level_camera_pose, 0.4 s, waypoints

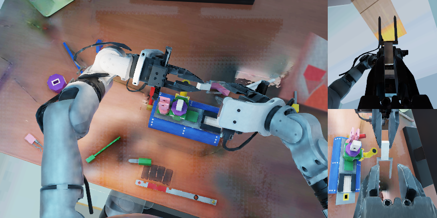R 112 747 206, -63 56 54, 27 -49 83, 25. L 64 764 227, 96 8 -27, 28 -48 83, 12. Camera 961, 0 97 23, 100 0 0
R528687302437556554527451583025 L516691307596508473528452583012

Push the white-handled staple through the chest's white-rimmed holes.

R526689303437556554528451583025 L516690307596508474527450582000
